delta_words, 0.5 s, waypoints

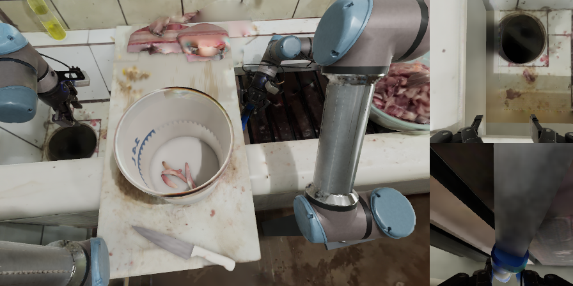R 175 829 471, -37 54 -76, 92 11 -37, 31. L -415 672 365, 0 100 0, -10 0 100, 61. Camera 758, 5 92 38, 100 -5 0

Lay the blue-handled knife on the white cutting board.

R right 16 up 21 away 1 cw 3 close 31 L right 0 tipaway 0 close 1
